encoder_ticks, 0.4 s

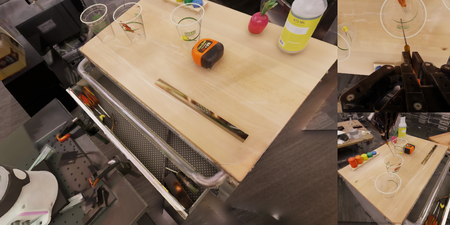R joints -83 -46 87 -112 43 115 -14, 581 179 221, 19 -11 -98, -5 99 -12, 11. Camera 320 -372 451, 20 46 -86, 71 -68 -20
1107,1520,3038,776,2542,3360,1894,11

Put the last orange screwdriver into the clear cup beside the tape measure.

994,1601,3154,834,2534,3363,1675,0
